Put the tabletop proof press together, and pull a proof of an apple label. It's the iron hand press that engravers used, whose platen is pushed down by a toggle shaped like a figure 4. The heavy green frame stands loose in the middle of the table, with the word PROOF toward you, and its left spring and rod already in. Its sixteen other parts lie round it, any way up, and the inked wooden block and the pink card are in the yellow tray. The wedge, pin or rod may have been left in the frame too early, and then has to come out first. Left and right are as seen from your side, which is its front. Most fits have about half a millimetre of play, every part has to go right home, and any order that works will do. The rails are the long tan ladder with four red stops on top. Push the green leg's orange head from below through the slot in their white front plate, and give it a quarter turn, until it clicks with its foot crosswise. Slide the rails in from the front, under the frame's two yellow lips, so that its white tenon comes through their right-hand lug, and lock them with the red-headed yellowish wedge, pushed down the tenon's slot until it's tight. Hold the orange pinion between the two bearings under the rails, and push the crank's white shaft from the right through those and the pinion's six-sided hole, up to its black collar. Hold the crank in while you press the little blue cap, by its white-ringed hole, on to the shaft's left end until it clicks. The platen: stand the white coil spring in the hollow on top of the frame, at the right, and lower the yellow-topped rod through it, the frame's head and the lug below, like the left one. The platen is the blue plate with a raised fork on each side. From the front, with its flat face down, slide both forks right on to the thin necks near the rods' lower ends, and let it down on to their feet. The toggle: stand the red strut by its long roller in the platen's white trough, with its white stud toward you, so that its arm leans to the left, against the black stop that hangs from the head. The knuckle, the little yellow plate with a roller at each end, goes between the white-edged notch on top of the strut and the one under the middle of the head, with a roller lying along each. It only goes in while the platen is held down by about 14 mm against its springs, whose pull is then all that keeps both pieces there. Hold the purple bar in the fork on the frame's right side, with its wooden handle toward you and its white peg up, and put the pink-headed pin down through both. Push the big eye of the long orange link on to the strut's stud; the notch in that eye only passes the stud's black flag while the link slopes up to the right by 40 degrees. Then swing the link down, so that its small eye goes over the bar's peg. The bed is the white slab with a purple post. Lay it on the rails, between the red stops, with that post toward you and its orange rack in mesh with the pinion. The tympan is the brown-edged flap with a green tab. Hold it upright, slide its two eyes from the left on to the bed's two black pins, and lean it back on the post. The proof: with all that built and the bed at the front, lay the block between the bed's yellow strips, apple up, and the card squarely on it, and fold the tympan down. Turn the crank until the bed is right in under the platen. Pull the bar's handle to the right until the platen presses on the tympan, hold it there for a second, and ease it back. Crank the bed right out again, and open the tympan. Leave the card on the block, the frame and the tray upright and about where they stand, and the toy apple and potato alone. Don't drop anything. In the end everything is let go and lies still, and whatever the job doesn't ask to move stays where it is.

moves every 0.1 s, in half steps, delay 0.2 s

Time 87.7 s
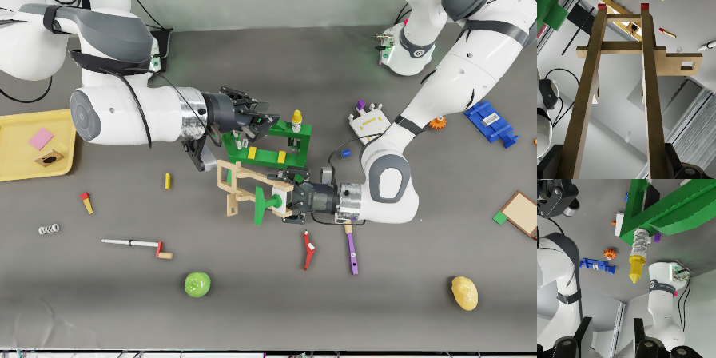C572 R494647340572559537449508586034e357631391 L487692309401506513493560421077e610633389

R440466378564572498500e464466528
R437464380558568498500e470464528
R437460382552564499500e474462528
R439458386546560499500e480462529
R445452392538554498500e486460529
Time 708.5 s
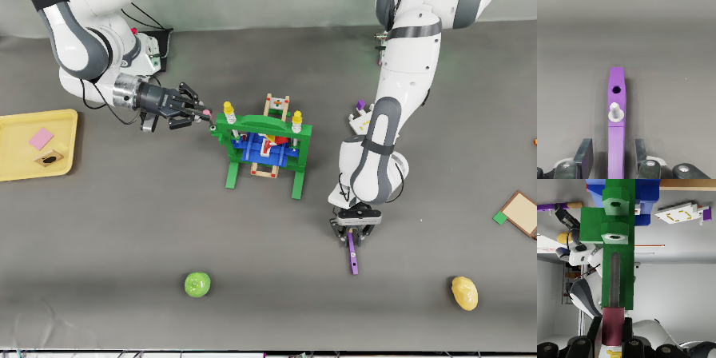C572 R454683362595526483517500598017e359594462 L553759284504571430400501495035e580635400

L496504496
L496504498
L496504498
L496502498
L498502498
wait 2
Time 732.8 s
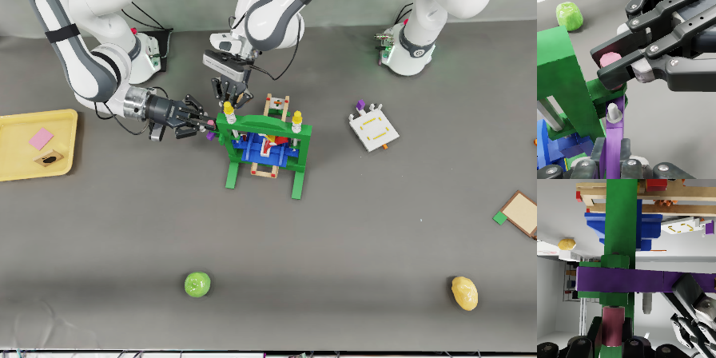C572 R454697362595524482518501598017e362595450 L457708374464572441415500552013e580607437

R502534500
R502534500
R502534500
R502534500
R502534500
R502534500
R502534500
R502534500
R502530500
R502528500
R500522500 L500500500500500500514
R500516500502500502490 L500502500500500500513
R500512500 L500502500500500500513
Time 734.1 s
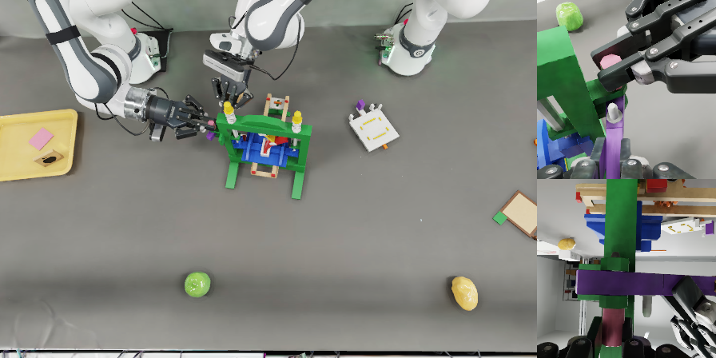C572 R454697362596524482518501598017e362595450 L457708374464572441415500552013e580607437

R500508500500500502514 L498500498500500500506
R500502502500500500512 L499500492
R500500502500500500512 L497502490
L497504490
L497504490
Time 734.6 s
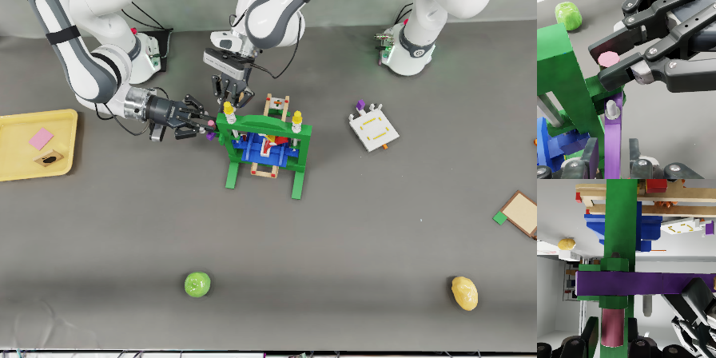C572 R454697362596524482518501598027e362595450 L457708375464572441415500553026e580606437

L497504490
L497504492
L494504496
L492504497
L492504499
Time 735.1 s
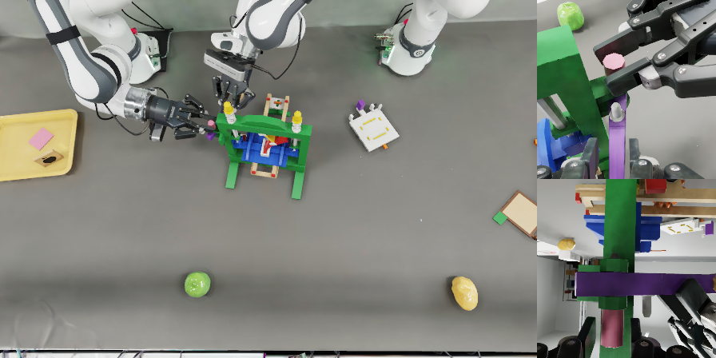C572 R454698362596524482518501598029e362595450 L458708374464572441415500552026e580606437

L492502499
L492502499
L494502502
L496500502
hold
hold
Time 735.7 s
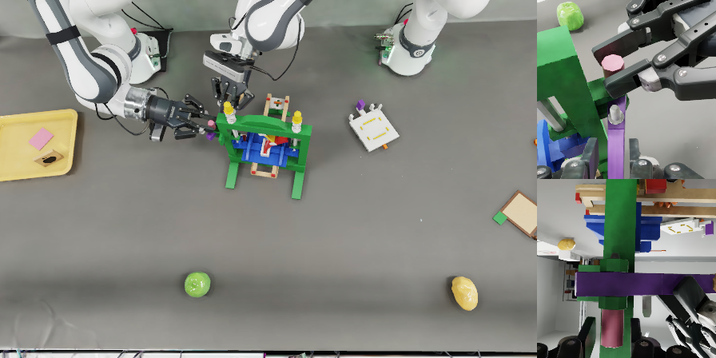C572 R454698362596524482518501598029e362595450 L457709374464572441415500552026e580607437

hold
hold
hold
hold
hold
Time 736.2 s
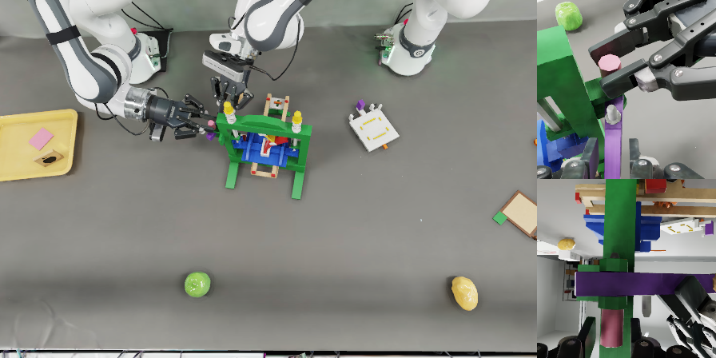C572 R454697362596524483518501598029e362595450 L456708374464572441415500552026e580607437

L506494504
L507488508
L517474521
L526460532
L554452535502490500500
L584452537506482500500
L611468525508474501500
L627484514510468503500
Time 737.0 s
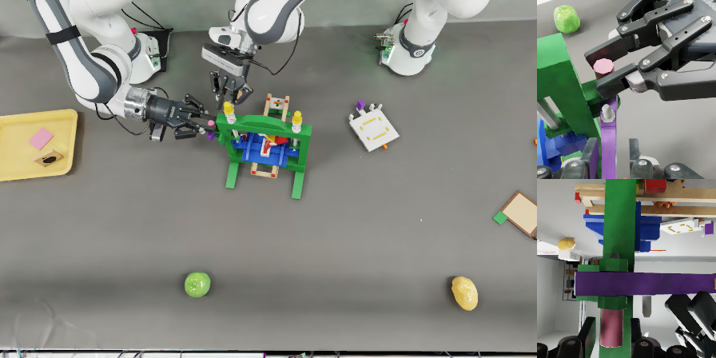C572 R454697362596524483518501598029e362595450 L457705377463572441415499552026e582605439

L624496508512466505500
L624506502512462505500
L625512496514460505500
L623512494514460507500
L623512494514460507506
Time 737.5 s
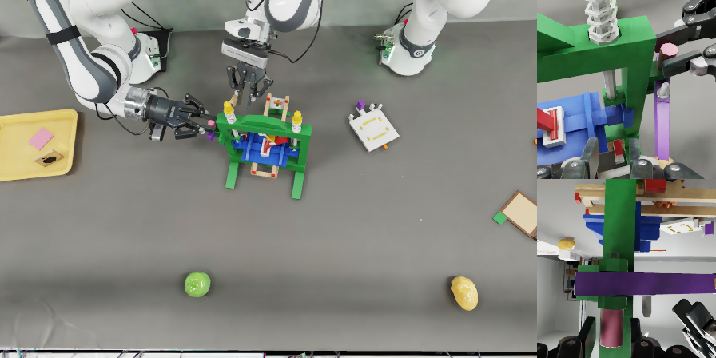C572 R454697362596524483518501598029e362595450 L473702378472574439407495537026e592599445

L627510494511458509506
L625508496511458509505
L624506498511458509500
L624506498511458509500
L622504498511458509500
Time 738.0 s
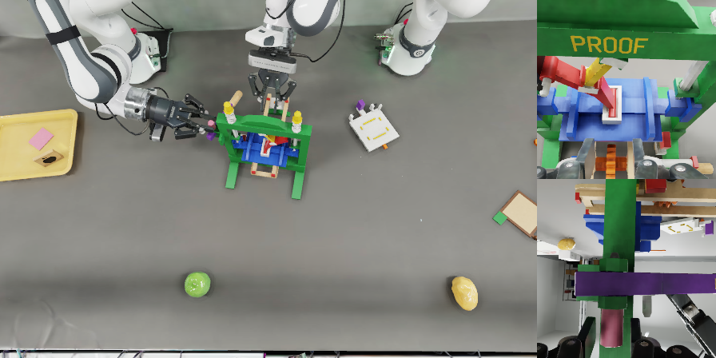C572 R454697362596524482518501598029e362595450 L491706375483578439402490515032e599596448

L622506498511458511500
L622506498509458511500
L620506500509458511500
L622508500509458511500
L622508502509458511500
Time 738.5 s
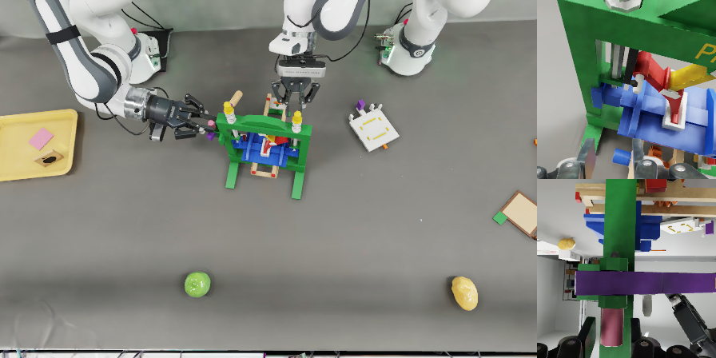C572 R454697362596524482518501598029e362595450 L509708373494580441401486492031e606594452

L618506501509460511500
L618506501509458511500
L618506501509458513500
L616506503509458513500
L616508505509458513500
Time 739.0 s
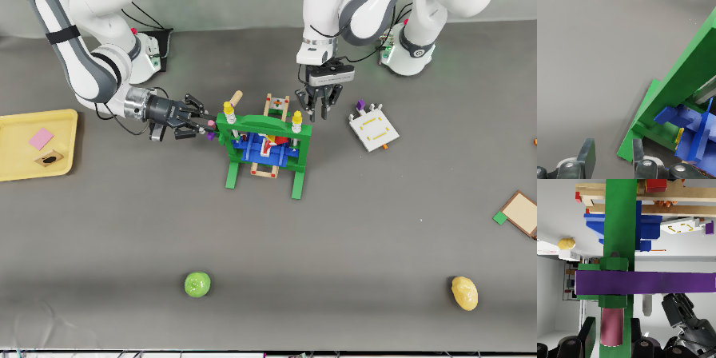C572 R454697362596524482518501598029e362595450 L528711370503583445406483469031e613593456

L616508505507458512500
L612508505507458512500
L612508507507458512500
L612508507507458512500e545502549
L610508507507458512500e543504549
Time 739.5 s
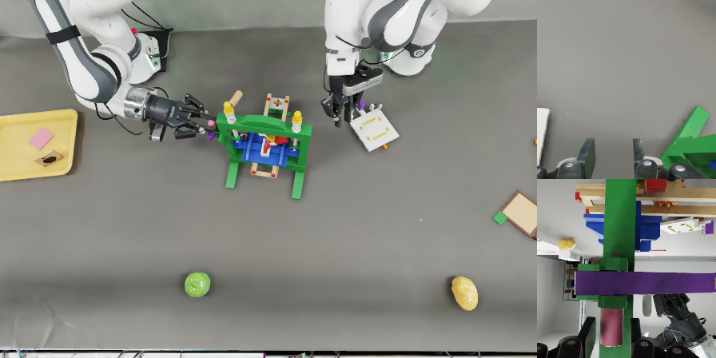C572 R454697362596524482518501598029e362595450 L546713367511586450417480448031e619593459

L610508507507458514500
L608508509505458514500
L602508510505460514500
L602508510505460516500
L602508508505458516500
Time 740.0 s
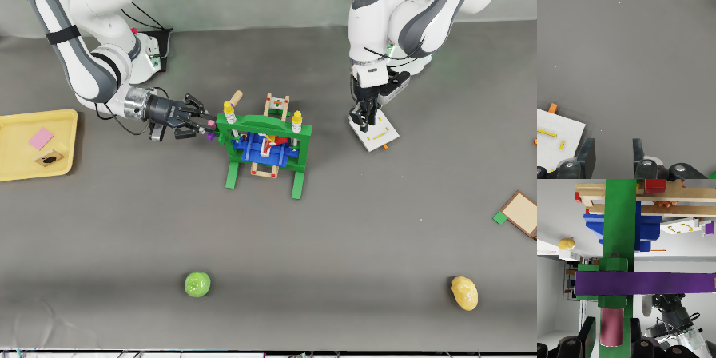C572 R454697362596524482518501598029e362595450 L565716365518588457433479429031e623593464

L600508508505458516500
L598510508503458516500
L598510510503458516500
L594512510503460516500
L592512510503460516500
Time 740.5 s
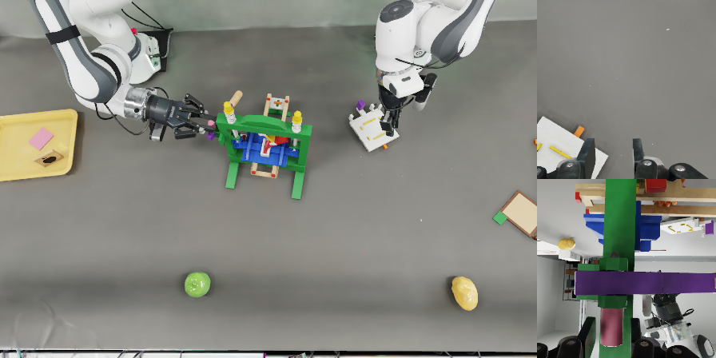C572 R454697362596524482518501598029e362595450 L584718362523591464452478415031e627593466

L592512508503458518500
L586512509501460518500
L586512507501460518500
L584512507501460518500
L580512507501460518500
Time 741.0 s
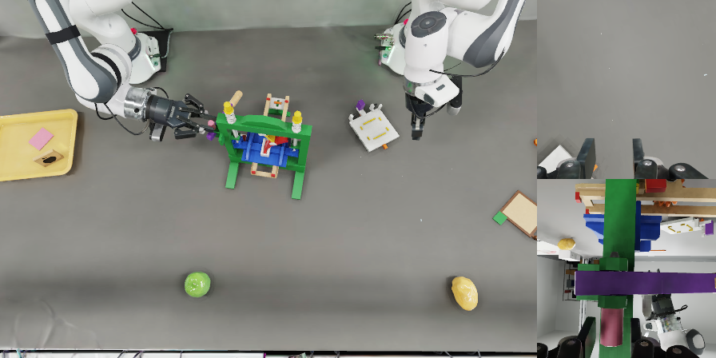C572 R454697362596524482518501598029e362595450 L603720360526592472474479406031e629593468

L580514505499458520500
L582516503499458520500
L578518501499460518500
L580520499499458518500
L578522497499458518500
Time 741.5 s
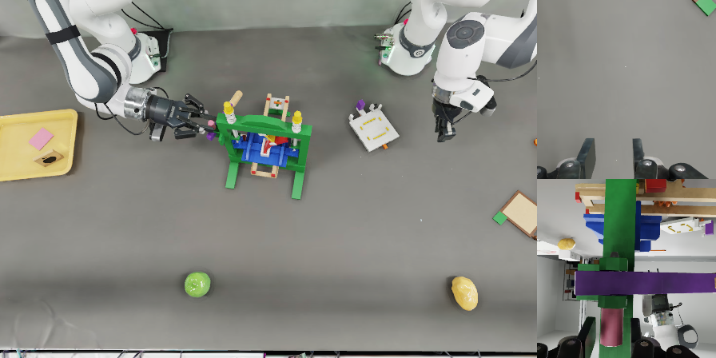C572 R454697362596524482518501598029e362595450 L621722359526594479497479402031e630594468

L577522493501458516500
L581522487501458514500
L583522483499458514500
L581522481499460514500
L585524481499460514500
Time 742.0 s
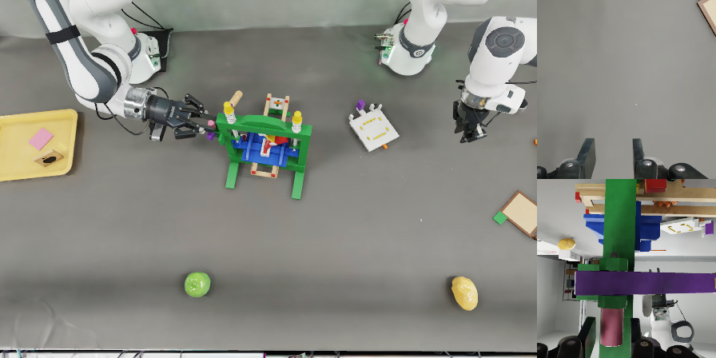C572 R454697362596524482518501598029e362595450 L638724359523596485522480404031e631594466

L587524481499460512500
L587522481499462512500
L589522482499462512500
L591522480499462512500
L589522482499464512500
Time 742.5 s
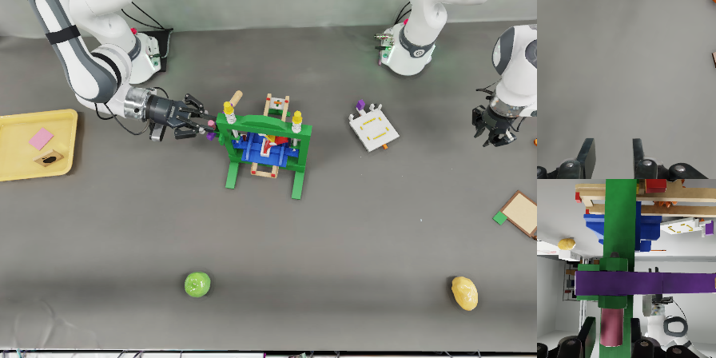C572 R454697362596524482518501598029e362595450 L654727357520598491546483413031e631593458

L593522480499464510500
L595522480499464510500
L595520480497464508500
L599520480497464508500
L601522482497464508500
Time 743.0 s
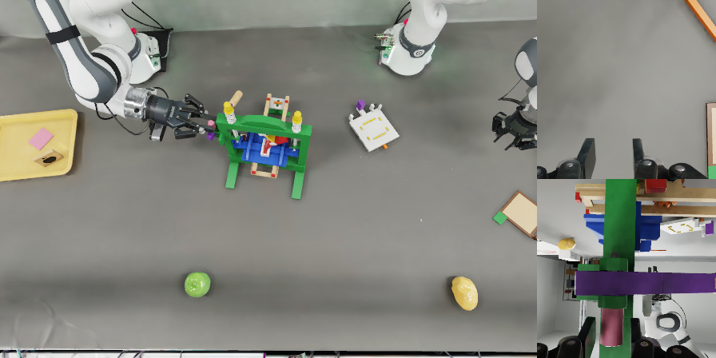C572 R454697362596524482518501598029e362595450 L671730355514599495566487426031e630594448

L599520482497464508500
L601522484500464506500
L603520484500464506500
L599520486501464508500
L599518486501464510500
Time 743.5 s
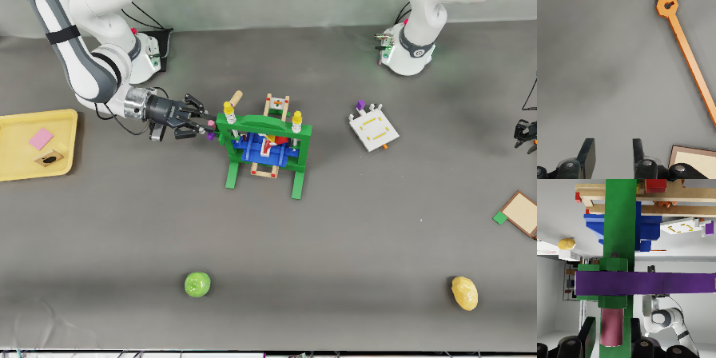C572 R454697362596524482518501598029e362595450 L688733352510599496582489443031e630597435

L599518486501464510500
L593518484499466510500
L593520482499464510500
L593520482499464512500
L571516484499472510500
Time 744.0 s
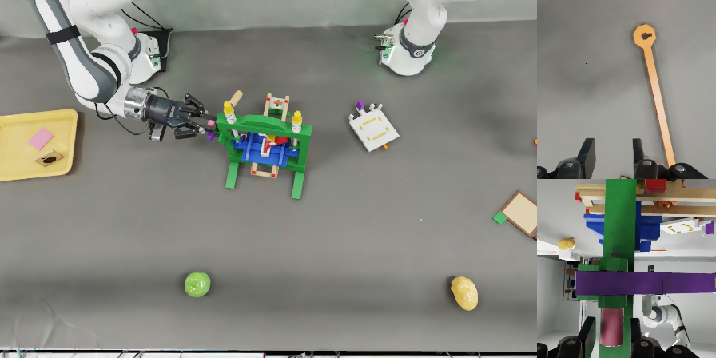C572 R454697362596524482518501598029e362595450 L706735350506600498593493464031e632603422

L555512485499478508500
L539510486498482506500
R494498500 L521504487498488506500
R488496501 L510502493498490504500
R470492504 L504498494498492504500
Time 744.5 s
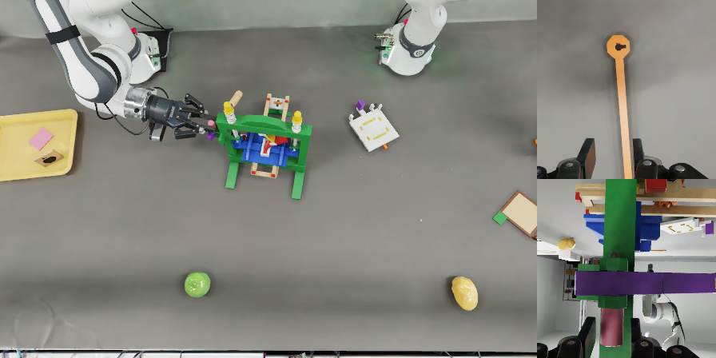C572 R454697362596524482518501598029e362595450 L718738349503600499597497477031e636609413

R451488507 L500498496496492504500
R442474500500494502500 L498498498496492504500
R438460496500488506500 L498498498496492504500
R459438479499478508500 L500498500498494504500
R482426465497472510500
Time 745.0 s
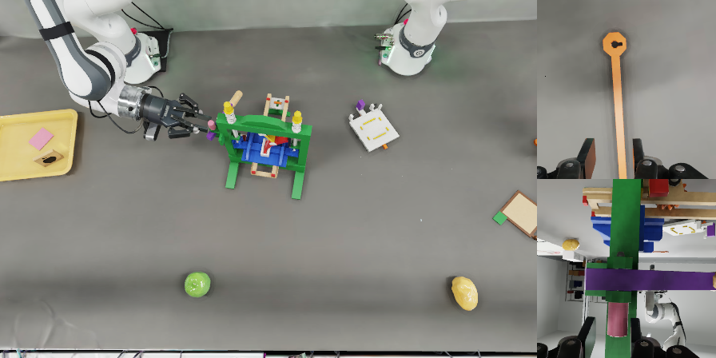C572 R449696362595525482518502598029e361595453 L719738348503600498598497479031e637610412

R499434460497474510500
R513438449497472512500
R519446445499470514500
R522448437499466516500
R521450427499464518531
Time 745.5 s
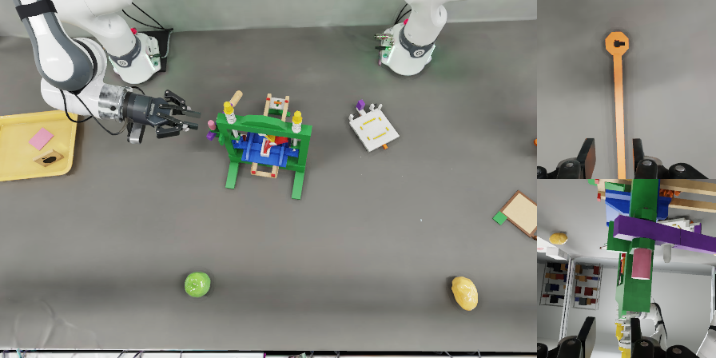C572 R447682358595530493506507600029e359594456 L719738348501600498598498481031e637610412

R521454419499464522531
R515468421499468520529
R513474425499468522516
R506482432499470522500
R502488438499472520500
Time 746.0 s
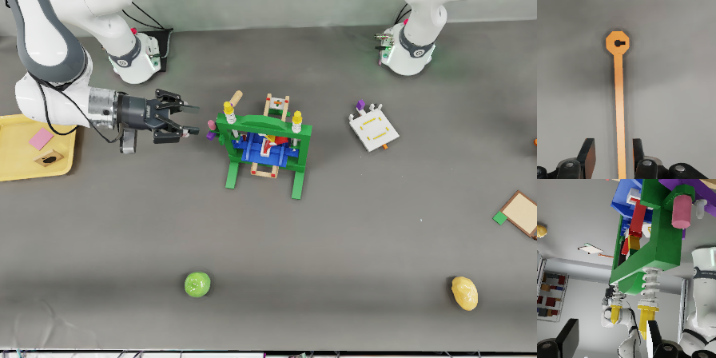C572 R451668349592539508487512598057e360595450 L719738348501600498598498481031e637610412

R500494444501476518500
R495500452501478518500
R493506457501480518500
R490510461501482518500
R490512463501484516500
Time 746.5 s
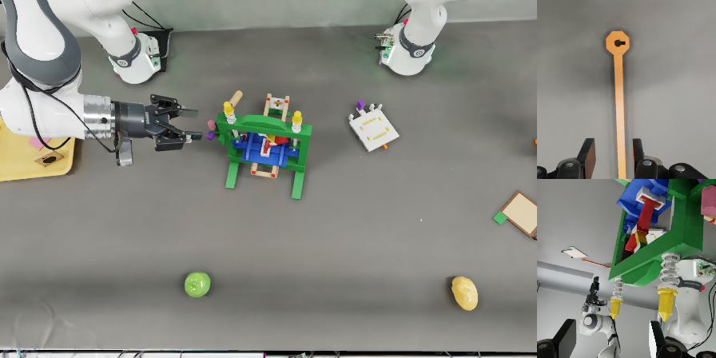C572 R454661343586547517473514595059e362596441 L719738348501600498598498481031e637610412

R490514467501484516500
R490516467501486516500
R490516469501486518500
R490520471503488516500
R490524475503490512500
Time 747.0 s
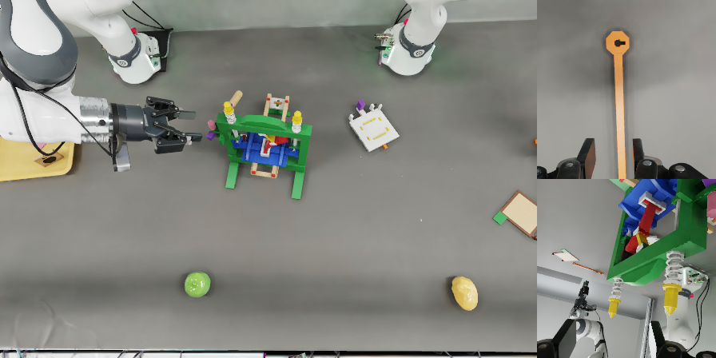C572 R454657340582552522466516592059e363598437 L719738348501600498598498481031e637610412

R489530477505494510500
R487534479505494510500
R487536481505494510500
R487534481505494510500
R489528481505496508500
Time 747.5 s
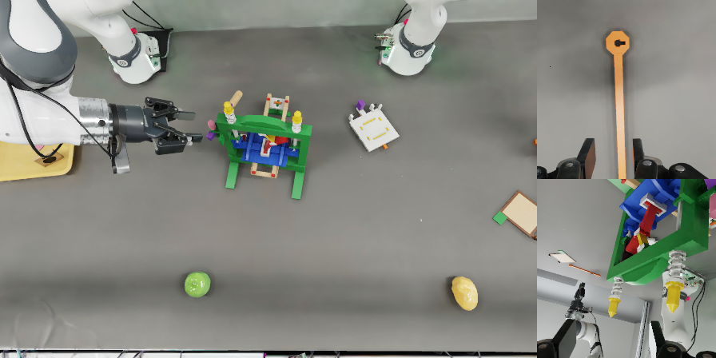C572 R454656339581554523463516591059e364598435 L719738348501600498598498481031e637610412

R493520482504498504500
R493510488
R494502496
R496496502
R498492506
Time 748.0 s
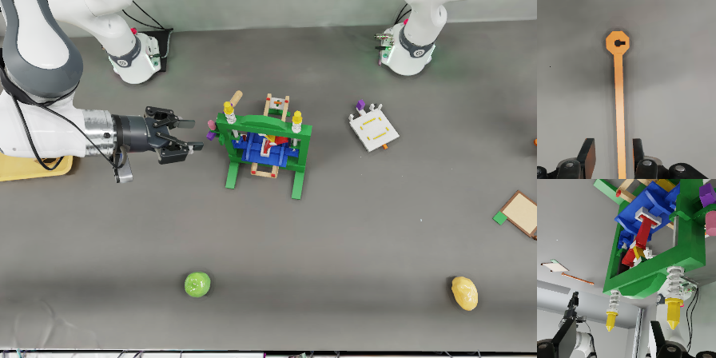C572 R453661336578557526460512591059e365600430 L719738348501600498598498481031e637610412

R499494508
R497496508
R497498508
R497498508
R497500508
R497502508
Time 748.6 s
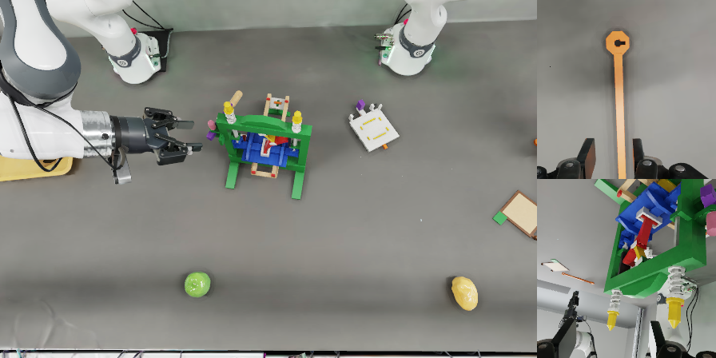C572 R453660336578557526460513591059e365600430 L719738348501600498598498481031e637610412

R500504506
R500504506
R500504504
hold
hold
